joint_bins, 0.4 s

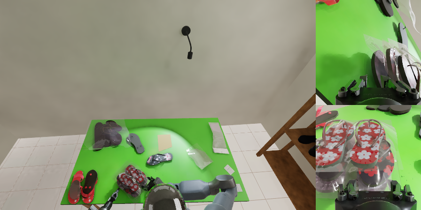R joints -14 54 -67 112 65 -16 33, 357 119 22, 44 64 -63, 78 -62 -7, 66. L joints 118 -62 -52 -122 -89 21 -1, 304 309 45, 80 -26 -55, 31 -60 74, 30. Camera -53 22 1300, 70 -4 -71, -7 -100 -1

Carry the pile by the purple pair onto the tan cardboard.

128 128 128 128 128 128 128 64 127 122 131 131 99 126 126 73
